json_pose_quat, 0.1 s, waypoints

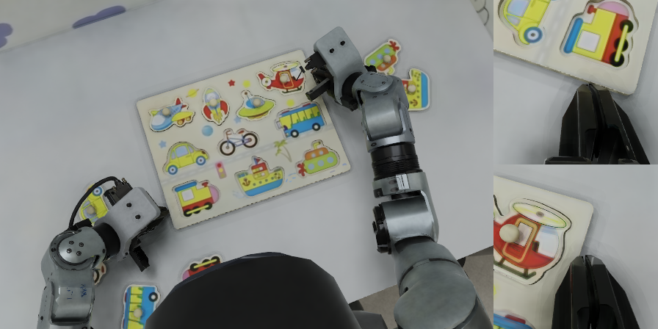R 388 -219 11, 67 22 -71, 30 -96 -1, 0. L 242 98 10, 23 -67 -70, -95 -32 -1, 0. Camera 107 3 712, 23 -8 -97, -32 -95 0
{"right": {"position": [0.388, -0.219, 0.011], "rotation": [0.062, -0.913, -0.136, -0.379], "gripper": 0.000}, "left": {"position": [0.242, 0.098, 0.010], "rotation": [0.221, 0.748, -0.540, 0.316], "gripper": 0.000}}

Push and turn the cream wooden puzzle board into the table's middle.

{"right": {"position": [0.392, -0.208, 0.011], "rotation": [0.062, -0.915, -0.145, -0.371]}, "left": {"position": [0.236, 0.102, 0.008], "rotation": [0.220, 0.752, -0.537, 0.313]}}
